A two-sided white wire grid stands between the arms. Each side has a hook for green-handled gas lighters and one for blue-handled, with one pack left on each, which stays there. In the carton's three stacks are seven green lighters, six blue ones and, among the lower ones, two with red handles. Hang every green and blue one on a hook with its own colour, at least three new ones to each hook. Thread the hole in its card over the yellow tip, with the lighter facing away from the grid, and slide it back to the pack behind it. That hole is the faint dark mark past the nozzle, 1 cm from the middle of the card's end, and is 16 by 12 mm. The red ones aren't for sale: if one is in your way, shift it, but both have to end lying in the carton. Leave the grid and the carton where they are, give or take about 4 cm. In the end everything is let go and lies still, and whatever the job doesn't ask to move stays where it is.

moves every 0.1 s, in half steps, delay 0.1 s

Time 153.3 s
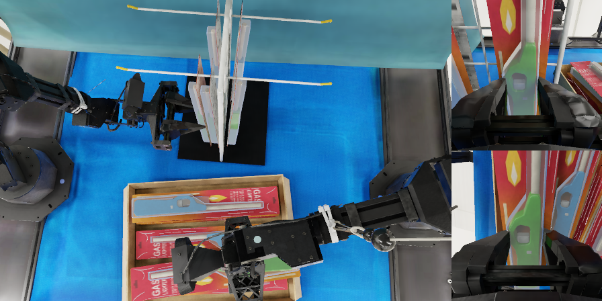C574 R508692245500598479486521597036 L491689323600500492492501400036

R540472566461498522490 L502492499500500497515
R545480564462500524490 L503492497500500497515
R536486543471502519490 L502492499500500497513
R536490543474504519490 L474492501
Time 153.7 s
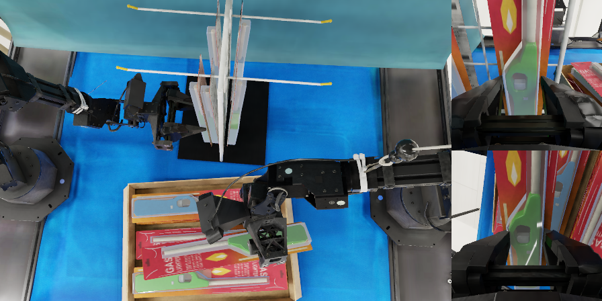C574 R515689257490590458479539589036 L492690323600500492492501400049

R544496547474502522490 L446492504
R541498546477504519490 L438494507
R542500551477508522490 L445494497499506506500
R548504548476508525490 L452498483497512513500
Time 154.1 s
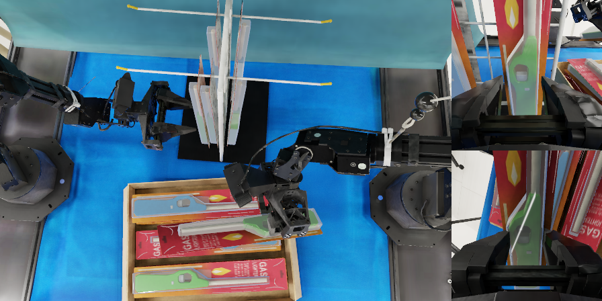C574 R522689265480582446473548583036 L485690323600500491491500400050

R546504545480510522490 L461498478496514514500
R547508547481512524490 L472504476494516518500
R553512547481512527490 L483506470492518522500
R547512541482512525490 L487506472494516521500
